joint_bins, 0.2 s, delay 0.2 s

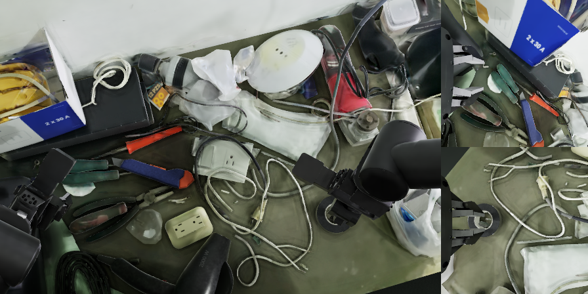R joints -129 -50 158 -127 -115 41 -20, 284 -271 53, -1 0 -100, 69 -72 0, 25. L joints -45 62 -43 -120 46 82 -12, 464 291 107, 40 -10 -91, -70 -67 -23, 48. Camera 180 17 1199, 25 -7 -96, -26 -96 0

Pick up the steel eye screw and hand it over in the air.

128 128 128 128 128 128 128 60 91 120 77 150 92 109 84 54
